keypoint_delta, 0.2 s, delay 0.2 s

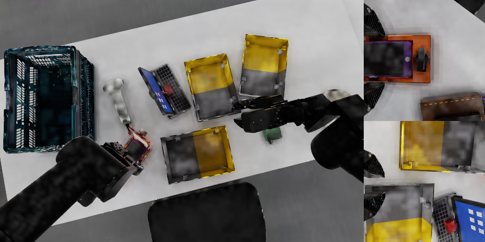R 169 760 110, -44 90 9, -21 -19 96, 23. L -183 832 -28, 0 100 0, -80 0 61, 71. Camera 853, -1 99 12, 100 1 0

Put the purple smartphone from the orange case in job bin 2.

R500500500501501496499499504 L501510501497501502504501496
